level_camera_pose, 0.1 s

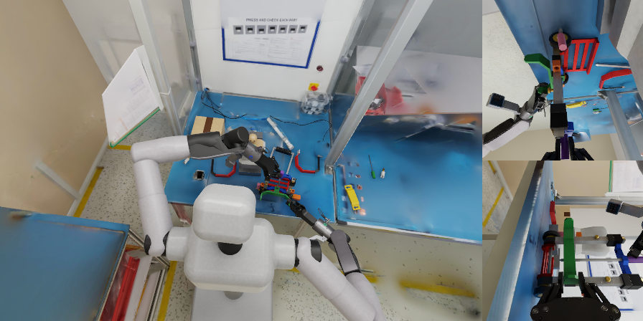R 229 1104 459, -72 0 70, 1 -100 1, 23. L 165 954 523, 70 70 -15, 24 -3 97, 13. Camera 1173, 1 85 52, 100 -1 0
R557776365428500570501400501023 L541738381570570485524497597013

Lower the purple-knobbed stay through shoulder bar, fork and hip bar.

R557776365428500570501400501000 L541738381570570485524497597000
